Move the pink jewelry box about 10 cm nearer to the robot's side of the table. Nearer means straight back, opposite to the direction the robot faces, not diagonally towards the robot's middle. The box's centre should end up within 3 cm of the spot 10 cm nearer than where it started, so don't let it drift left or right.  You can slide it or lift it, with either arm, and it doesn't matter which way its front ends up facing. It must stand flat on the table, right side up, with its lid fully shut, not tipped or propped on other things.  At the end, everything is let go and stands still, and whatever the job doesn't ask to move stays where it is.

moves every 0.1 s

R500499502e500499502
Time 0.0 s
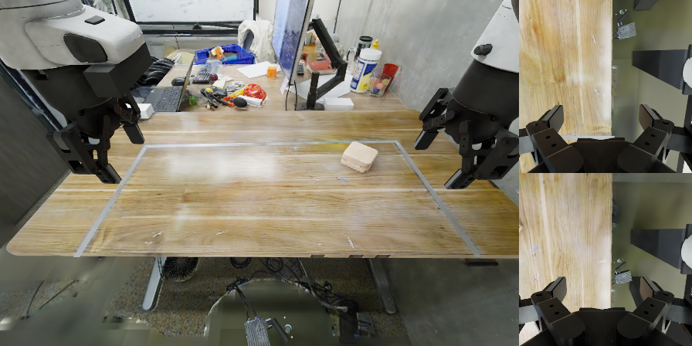C546 R570561314501600500499500400085e568475196 L443557315499600503498503400085e443475194

R501497508500504500500e500496509
R501493518499508500500e500491521
R502491529498511501500e500487534
R504490538498513501500e501485544
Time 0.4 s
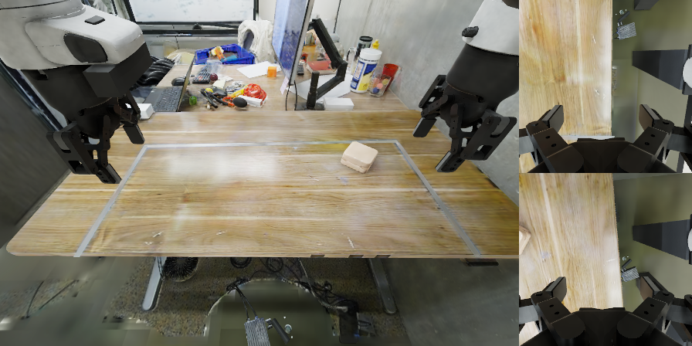C546 R571558322500600499485499401085e568471205 L443557315499600503498503400085e443475194

R505490544498516501500e501486550
R506492551498519500500e501488556
R506496557497521500500e501492564
R508502563497523500500e502497571
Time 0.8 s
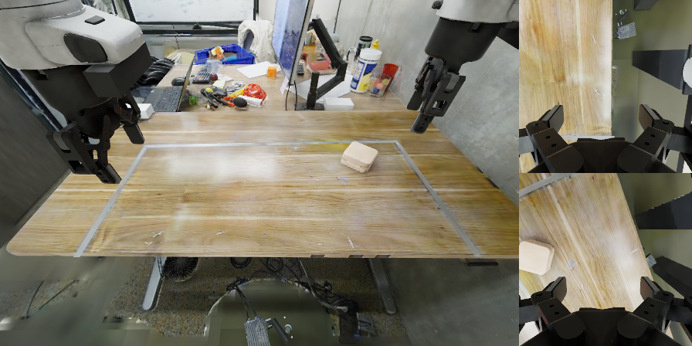C546 R574556344499600497457497410085e569468229 L443557315499600503498503400085e443475194

R509508566497524500500e502503574
R510515567497524500500e503510575
R511522567496525499500e503518576
R512529566496525498500e504526574
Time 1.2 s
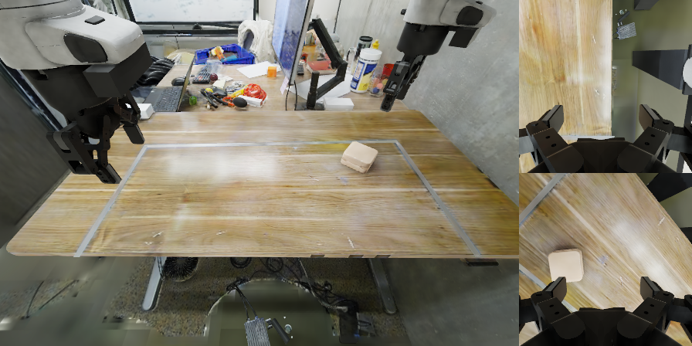C546 R579565372498600493426494433085e570473259 L443557315499600503498503400085e443475194

R512535563497525498500e503533571
R511541558497525498500e504538565
R511545552497523498500e504543559
R510548547497522497500e504547553
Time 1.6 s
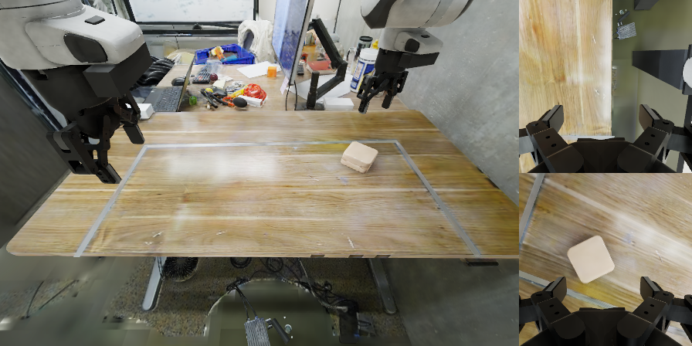C546 R583583395499599489407495464085e572489285 L443557315499600503498503400085e443475194

R510548540498521497500e504547546
R509546533498518497500e503546538
R507542527498516498500e503543531
R505538521498514498500e502540525
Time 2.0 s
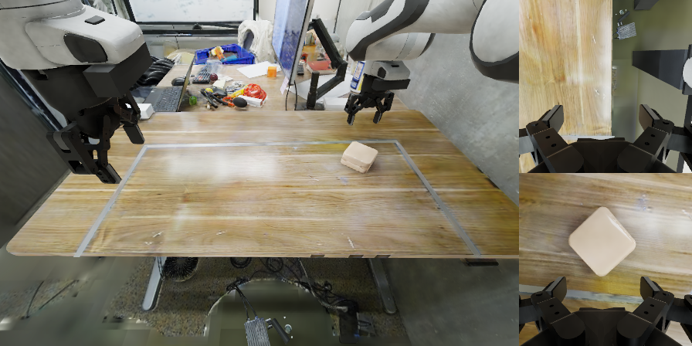C546 R587603407500599487400498490085e573506300 L443557315499600503498503400085e443475194

R504531515499511498500e502532518
R503522510499507499500e502522511
R502511506500504500500e501513506
R501503502e501506502
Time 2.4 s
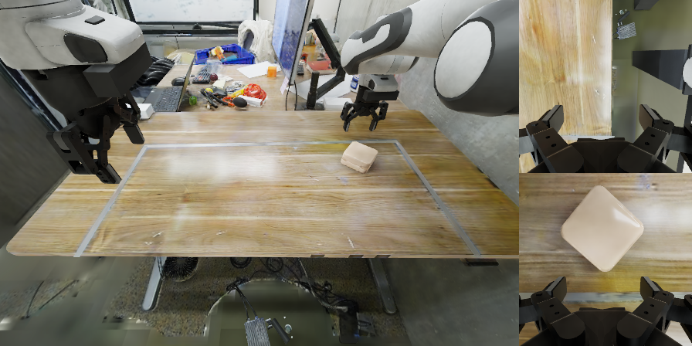C546 R588612411500599486400500499085e574515305 L443557315499600503498503400085e443475194

hold
hold
hold
hold
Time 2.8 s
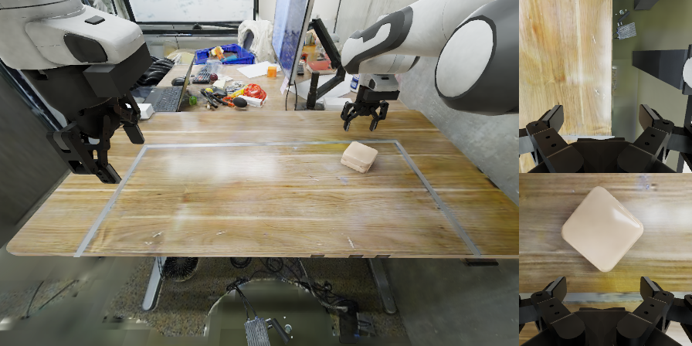C546 R588611411500599486400500500085e574515305 L443557315499600503498503400085e443475194

hold
hold
R502510500500500499490
R504520500499500499490
R504527500499500499494
